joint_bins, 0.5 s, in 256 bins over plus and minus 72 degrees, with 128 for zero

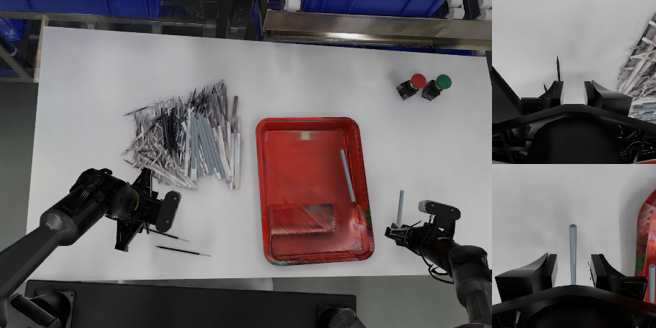R joints -47 92 -36 26 29 -61, 222 -467 43, 34 -3 -94, 14 99 2, 39. L joints -32 93 -47 -16 49 82, 209 129 58, -6 -20 -98, 98 -20 -2, 28. Camera 149 23 863, 23 -12 -97, 7 -99 14

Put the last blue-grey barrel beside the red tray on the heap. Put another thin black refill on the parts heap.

128 128 128 128 128 128 119 128 128 128 128 129 127 84
